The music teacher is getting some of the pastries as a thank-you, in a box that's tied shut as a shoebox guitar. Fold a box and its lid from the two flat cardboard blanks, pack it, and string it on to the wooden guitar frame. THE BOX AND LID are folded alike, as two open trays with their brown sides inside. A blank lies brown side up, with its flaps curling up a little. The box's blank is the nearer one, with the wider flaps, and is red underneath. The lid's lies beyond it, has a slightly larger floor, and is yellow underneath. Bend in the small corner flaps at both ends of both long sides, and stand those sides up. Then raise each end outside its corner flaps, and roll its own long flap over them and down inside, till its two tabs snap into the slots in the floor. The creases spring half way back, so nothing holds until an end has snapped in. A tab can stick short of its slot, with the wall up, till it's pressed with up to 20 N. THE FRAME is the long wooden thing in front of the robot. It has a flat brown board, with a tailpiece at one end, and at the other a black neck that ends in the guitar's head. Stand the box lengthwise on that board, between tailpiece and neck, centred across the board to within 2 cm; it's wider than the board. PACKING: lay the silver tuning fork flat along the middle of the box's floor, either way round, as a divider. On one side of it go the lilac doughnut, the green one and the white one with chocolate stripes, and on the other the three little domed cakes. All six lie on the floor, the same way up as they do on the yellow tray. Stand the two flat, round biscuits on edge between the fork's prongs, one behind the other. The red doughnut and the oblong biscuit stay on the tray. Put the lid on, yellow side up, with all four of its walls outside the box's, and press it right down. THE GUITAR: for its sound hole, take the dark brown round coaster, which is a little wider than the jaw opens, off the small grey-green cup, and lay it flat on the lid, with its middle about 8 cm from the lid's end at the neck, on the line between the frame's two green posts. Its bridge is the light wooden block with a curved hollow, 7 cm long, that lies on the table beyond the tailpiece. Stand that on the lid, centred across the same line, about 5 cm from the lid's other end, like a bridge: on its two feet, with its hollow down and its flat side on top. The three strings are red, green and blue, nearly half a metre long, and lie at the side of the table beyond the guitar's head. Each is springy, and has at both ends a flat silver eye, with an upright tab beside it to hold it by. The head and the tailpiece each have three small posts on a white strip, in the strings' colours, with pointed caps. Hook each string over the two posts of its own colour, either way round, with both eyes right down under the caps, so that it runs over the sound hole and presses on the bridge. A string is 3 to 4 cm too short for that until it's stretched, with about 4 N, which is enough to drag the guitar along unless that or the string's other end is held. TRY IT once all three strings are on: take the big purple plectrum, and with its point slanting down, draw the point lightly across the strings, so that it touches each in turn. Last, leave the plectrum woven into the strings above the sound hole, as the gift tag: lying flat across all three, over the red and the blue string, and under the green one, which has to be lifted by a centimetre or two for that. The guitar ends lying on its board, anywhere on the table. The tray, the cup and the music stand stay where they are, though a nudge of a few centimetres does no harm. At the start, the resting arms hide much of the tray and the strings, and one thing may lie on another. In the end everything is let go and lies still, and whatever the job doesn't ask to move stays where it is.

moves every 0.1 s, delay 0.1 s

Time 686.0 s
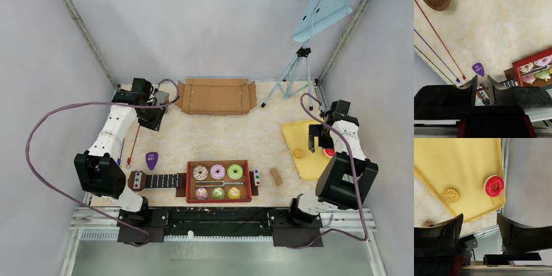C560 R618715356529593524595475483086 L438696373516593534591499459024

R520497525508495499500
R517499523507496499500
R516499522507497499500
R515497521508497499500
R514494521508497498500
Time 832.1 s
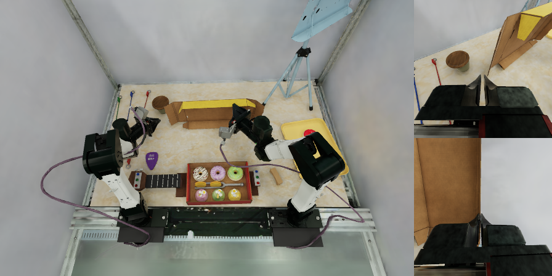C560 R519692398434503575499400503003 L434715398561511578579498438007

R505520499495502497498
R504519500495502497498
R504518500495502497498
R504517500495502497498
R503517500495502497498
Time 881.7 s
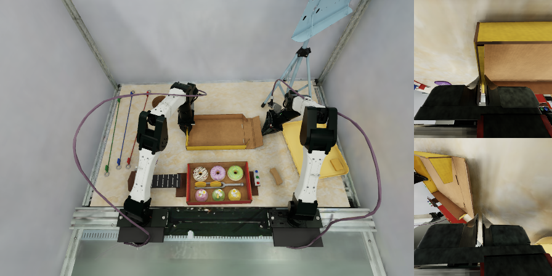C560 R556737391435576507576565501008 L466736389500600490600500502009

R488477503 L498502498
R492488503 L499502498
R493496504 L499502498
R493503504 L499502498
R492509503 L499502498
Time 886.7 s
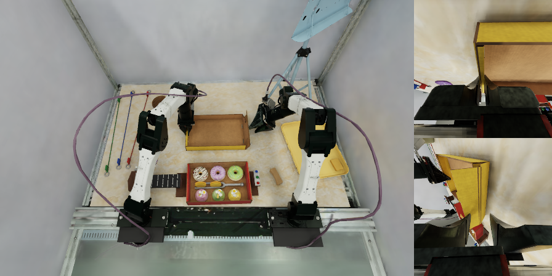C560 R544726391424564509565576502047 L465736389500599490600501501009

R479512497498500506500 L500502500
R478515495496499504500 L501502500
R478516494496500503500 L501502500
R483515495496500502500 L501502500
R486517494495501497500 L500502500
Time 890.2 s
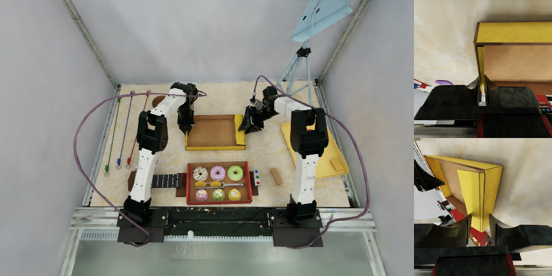C560 R533730391433574509574567501043 L465736389499599489600501501009

R500503500 L502502501
R500502500 L502502501
R500502500 L501502501
R500504500500500494500 L501502501
R500505499500500488500 L502502501
R500506499500500482500 L502502501
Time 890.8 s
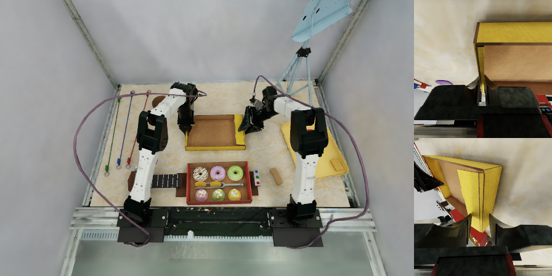C560 R533731391435575509576565501043 L465736389499599489600501501009

R501506499499500480500 L502502501
R502506499499501479500 L502502501
R503506498499501479500 L502502501
R503507498499502480495 L501502501
R504508498498502479495 L501502501
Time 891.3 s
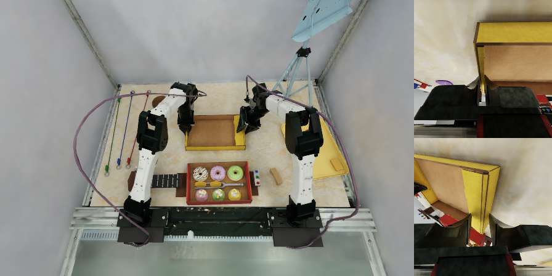C560 R532732391455589510589545504042 L465736389499599489600501501009

R505510498497503479493 L501502501
R505512498497503479495 L502502500
R506515498497503479493 L502502500
R506516498497503479495 L502502500
R507517498497503481487 L501502500
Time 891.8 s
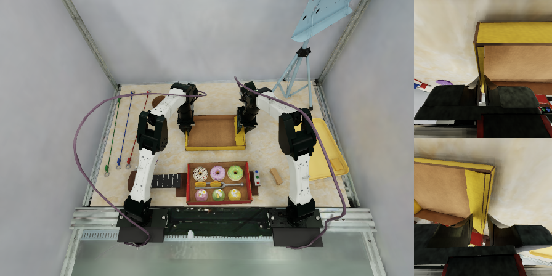C560 R532733391479597511598520504034 L465736389499599489600501501009

R507519498497503484489 L501502500
R508521498497503486492 L501502500
R505520498497502489500 L501502500
R504519497496502493500 L501502500
R504517497496502496500 L501502500
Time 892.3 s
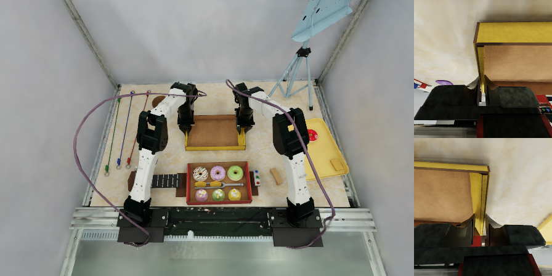C560 R533735391497599512600503503024 L465736389499599489600501501009

R504514497496502498500 L502502500
R503513497497502498500 L502502500
R503513497497502498500 L502502500
R503513497497502498500 L501502500
R503513497496501498500 L501502500
R504513497496501498500 L501502500
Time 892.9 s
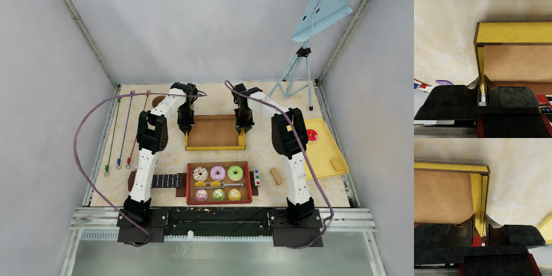C560 R533735391498599512600502502023 L465736389499599489600501501009

R503512497497501498500 L501502500
R503510497497501499500 L501502500
R503507498 L501502500
R503507498 L502502500
R503507498 L502502500
R503507498 L502502500
R503507498 L501502500
R502507498 L501502501
R503507498 L501502500
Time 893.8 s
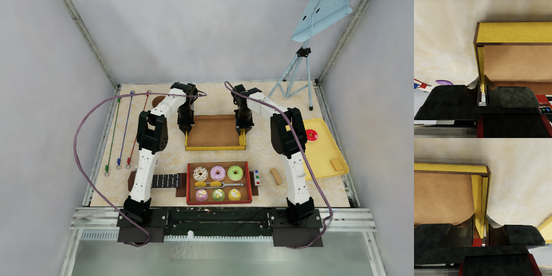C560 R534737391499599510600501502023 L465736389499599489600501501009

R503506498 L501502500
R502506498 L502502500
R502505498 L501502500
R503505498 L501502500
R503505498 L501502500
R503506498 L502502500
R503505498 L502502500
R502505498 L501502500
R502505498 L501502500
R502505498 L501502500
R503506498498500499488 L502502500
R505506498498500499488 L501502500
R505505498498500500480 L501502500
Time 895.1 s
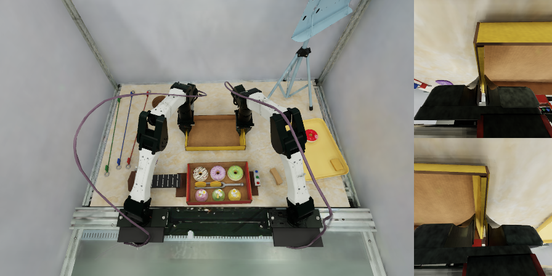C560 R534737391500599510600500501018 L465736389499599489600501501009

R504505499498500501485 L501502500
R502505498498500502490 L502502500
R501505498498499502492 L502502500
R501505498498499502492 L502502500
R501505498498499502492 L501502500
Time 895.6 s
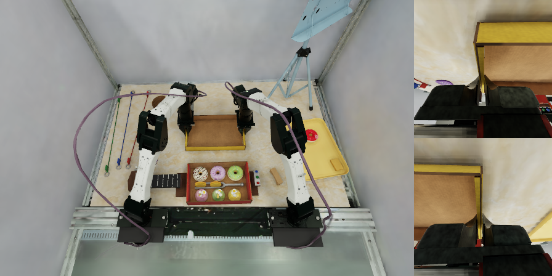C560 R535737391502599510600498501008 L465736388499599489600502501009

R501505498 L501502500
R501505498 L501502500
R501505498 L502502500
R501505498 L502502500
R500505498 L502502500
R500505498 L502502500
R500505499 L502502500
R500505499 L502502500
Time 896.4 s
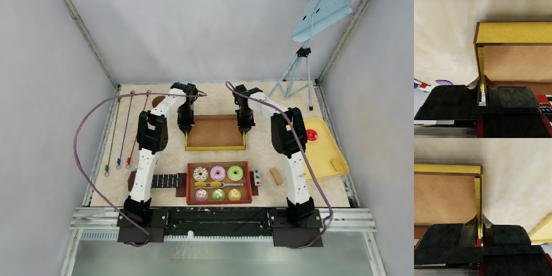C560 R535737391500600509600500501008 L465736388499599489600502501009

R500505499 L501502500
R500505499 L501502500
R500505499 L501502500
R500505499 L502502500
R500505499 L502502500
R500504499500500499514 L501501500499500499514
R500502499
R500501500500500499513 L500501501500500499513
R502494500 L502493503502500498500
R503478500 L502475505504500497500
R504465500 L502461504504500497500
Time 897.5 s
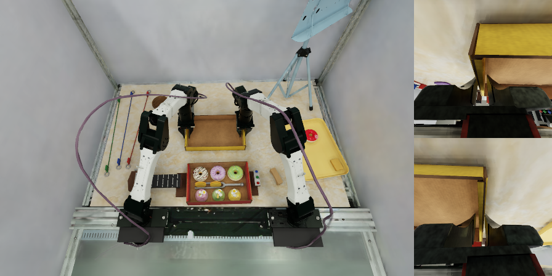C560 R534740391498600508600502501021 L465739387498599486600503501021

R504452500 L502448504504500498500
R503441502502500498500 L503436507505500497500
R507446501504496501500 L501443510508505492500
R511454498504491505500 L496458505508510487500
R515464495505486509500 L491473501508515483500
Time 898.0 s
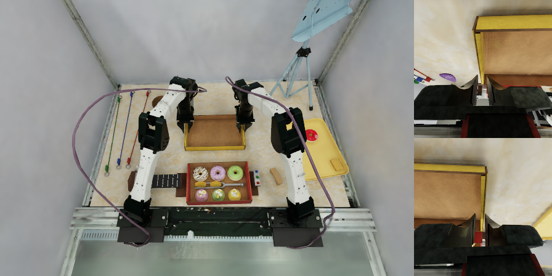C560 R533731392496600508600504503021 L465729388498599486600502499021

R517466497508483512500 L490469507513517478500
R519466501511481515495 L494461520521518474495
R518467507514479516495 L495458526525520473495
R522469509515478515494 L490461525524521474494
R527471509515478513500 L484465523522521477500
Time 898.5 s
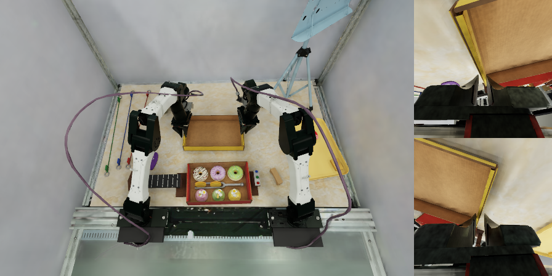C560 R534729389473596505594525523018 L463730384519597485596478482018

R531474508514478511495 L479469521521521478495
R535475507514479509495 L474469519521521481500
R540477506515479508504 L470468518522521482504
R544479503515479507500 L466467519523521483500
R545482501515478507490 L466468519524522483490
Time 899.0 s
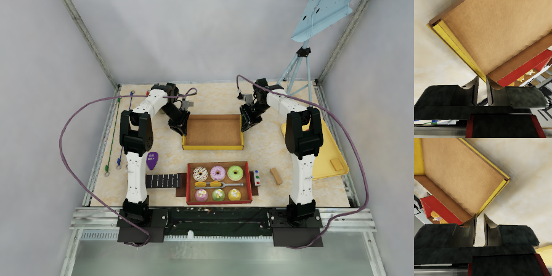C560 R536727391449586504577544547014 L461730385544589488581455462016

R525479498513477512500 L483466516523522478500
R506479496512475516500 L499468513523524476500
R497482494510474517505 L504471511522526474500
R497487496509475518505 L507476512523526474500
R499489499508476519505 L507481514522525473506
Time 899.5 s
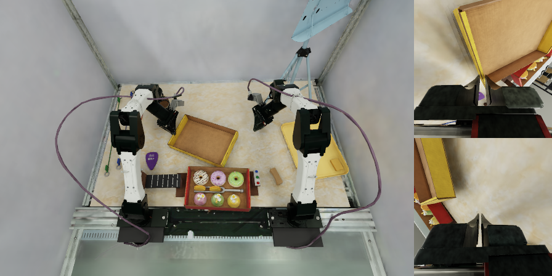C560 R546728391437578500556546569005 L451728386557581487562447442013

R499489499508477519500 L507487516521524473500
R497487498508477519500 L509492517522524473500
R494486495508477520500 L509494517522523473500
R493486494508477520500 L506493516522522474500
R493484493508481518500 L504492518523518478500
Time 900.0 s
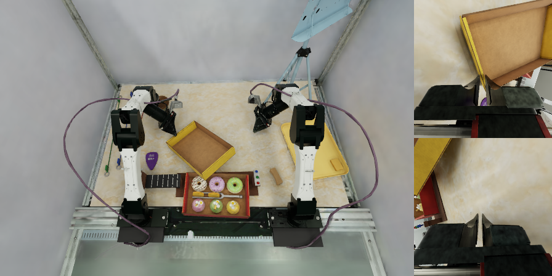C560 R546733393424564486525549583007 L453729385574563477529439427013

R495482492508485515500 L503494519525515481500
R496479492509488513500 L504496519527513483500
R496477496510489512500 L503498521528512485500
R492480498504493509500 L506501523524509489500
R490483498498496505500 L508504525521506493500
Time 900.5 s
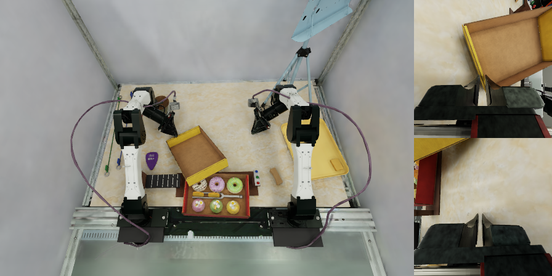C560 R544735392418553477502543590007 L455729384583549471507441419013

R489485496494498502500 L510506523517505496500
R492482495494500501500 L508506521515504497500
R490481494496500501500 L508507520514504498500
R488482494496499500500 L510508519513504499500
R486484494497499500500 L512509518512504499500
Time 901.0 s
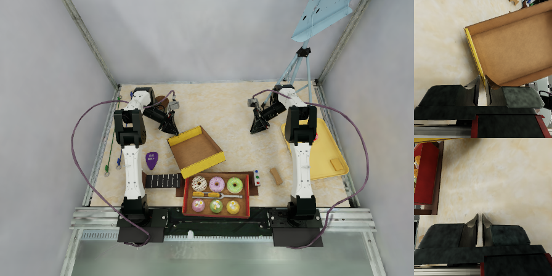C560 R543737393418551475499544590007 L456729386584546473505444417013

R485485495497500500500 L514510517511504500500
R486486496497500500500 L513509516511504500500
R490486496497501500500 L510508517512504500500
R492486495 L506504518513503500500
R494486495 L503501519514503500500
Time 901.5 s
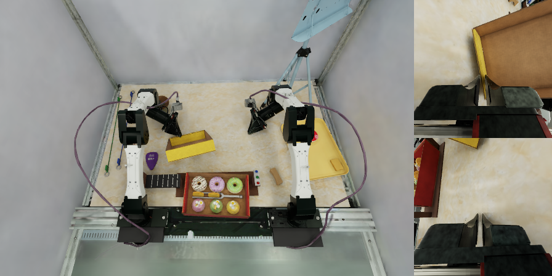C560 R540737393417550474499544590007 L459732386584545471503442419012

R495486495 L503501519514503500500
R496486495 L503501519514503500500
R496486495 L503501519514503500500
R496486495 L503501519514503500500
R496486495 L503501519514503500500
R496486495 L503501518514502500500
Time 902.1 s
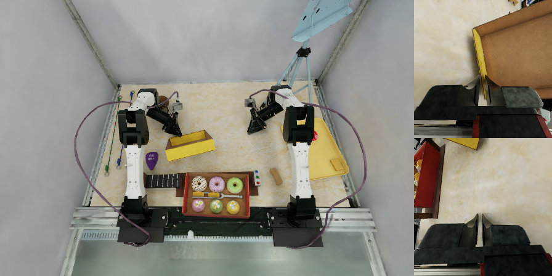C560 R540737392417549474499545589007 L459732386584545470503442419012

R497486496 L502501518514502500500
R500487497 L502501518513502500500
R501487498 L502501517513502500500
R502487498 L502501517513502500500
R502487498 L502501518513502500500
R502487498 L502501517513502500500
R502487498 L502501517513502500500
R502487498 L502501518513502500500
R502487498 L502501517513502500500
R502487499 L502501517513502500500
R502487499 L502501517513502500500
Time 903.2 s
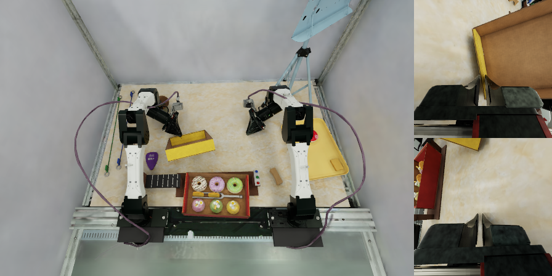C560 R538737391417549473499547588007 L459732386584546470503442419012

R502488500 L502501517513502500500
R502490500 L502501517513502500500
R502492500 L502501517513502500500
R502492500 L502501517513502500500
R502492500 L502501517513502500500
R502492500 L502501517513502500500
R501492501 L502501517513502500500
R502492501 L502501517513502500500
R502493501 L502501517513502500500
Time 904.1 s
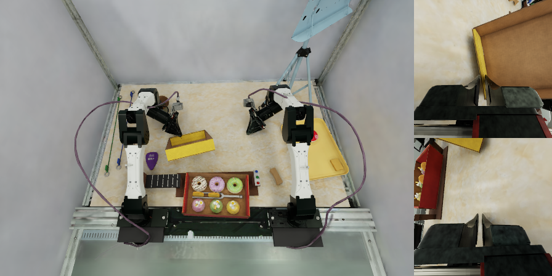C560 R538735391417549473499547588007 L459732386584546470503442419012

R502494501 L502501517513502500500
R502494501 L502501517513502500500
R502494501 L502501517513502500500
R501495501 L502501517513502500500
R501496501 L502501517513502500500
R501497501 L502501517513502500500
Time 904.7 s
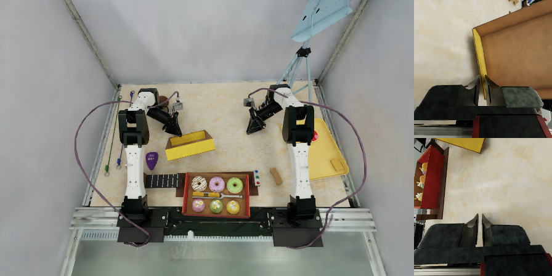C560 R538734391417549473499547588007 L459732386584546470503442419012

R501497501 L502501517513502500500
R501498501 L502501517513502500500
R501498501 L502501517513502500500
R501498501 L502501517513502500500
R502498501 L502501517513502500500
R501497501 L502501517513502500500
R501498501 L502501517513502500500
R501498501 L502501517513502500500
R501498501 L502501517513502500500
R502497501 L502501518514502500500
R501497501 L502501518514502500500
R501498501 L502501518514502500500
R501498501 L502501518514502500500
R501498501 L502501518514502500500
R501498501 L502501517513502500500
R501498501 L502501517513502500500
R501498501 L502501517513502500500
R501498501 L502501517513502500500
R501498501 L502501517513502500500
R501498501 L502501517513502500500
R501498501 L502501517513502500500
R501498501 L502501517513502500500
R501499501 L502500517513502500500
L502501517513502500500
L502500517513502500500
L502501517513502500500
L502501517513502500500
L502501517513502500500
L502500517513502500500
L502500517513502500500
L502500517513502500500
L502500517513502500500
L502500517513502500500
L502500517513502500500
L502500517513502500500
L502500517513502500500
L502500517513502500500
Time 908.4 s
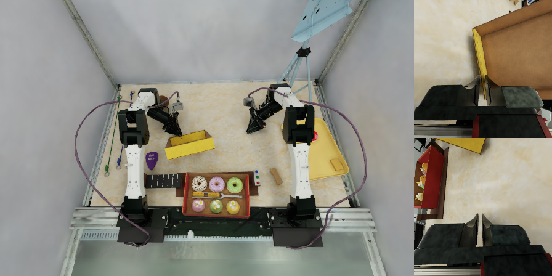C560 R539733391418550473499546589007 L459732386584546470503442418012

L502500517513502500500
L502500517513502500500
L502500517513502500500
L502500517513502500500
L502500517513502500500
L502500517513502500500
L502500516513502500500
L502500517513502500500
R502488498498505495500 L502500516513502500490
R504475497496511490500 L502500516513502500490
R506465495495516486500 L502499517511500501490
R506459497496519484500 L502499516509498502490
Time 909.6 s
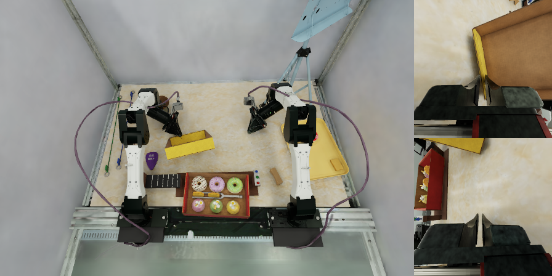C560 R539729390419553475506549587007 L459732386584546471503442418012

R506466495495520483500 L502498517507497502490
R506478490493521482500 L502497516507496503490
R507492481491521482500 L501496516506495503490
R506499474490521482500 L501495516506494504490
R506501471492521481505 L501494515506494504490
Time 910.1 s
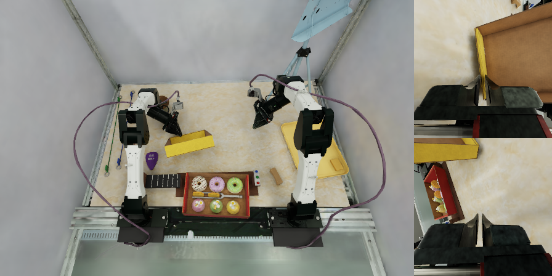C560 R543713385427568491536549579007 L459732387584547472509438422012

R507501471494521481505 L501493515505494504490
R507502470495521481506 L501492515505494504490
R508503470495521481500 L501491515504494504490
R509504470494521481500 L501490514505494504490
R510505470494521481500 L501489514505494504490
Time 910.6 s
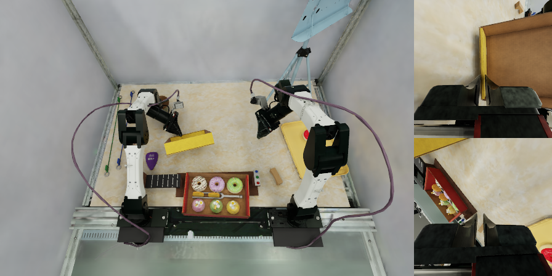C560 R547708370443582500564545562014 L459733387584549475517433428011

R511505469493521481500 L501489513507496503490
R511505468493521481500 L500488513507497503490
R511504467493521481506 L500489512508498502490
R512505464492522480506 L499489512508499502490
R513505461491522480507 L499489512509499501491
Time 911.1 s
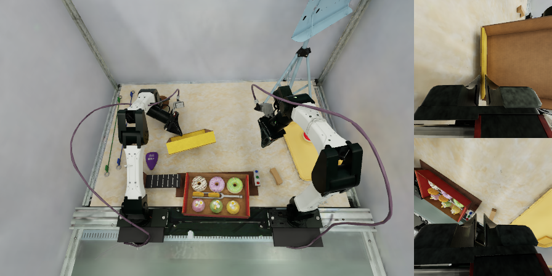C560 R550705358460591506583534545015 L460733387583550476521431430011

R514505461491522480500 L499489512509499501491
R514505463491521481500 L499489512509500501491
R514506467491519482500 L499489512509500501491
R512507472492517484500 L499489512509500501491
R510510481493512487500 L499489512509500501491
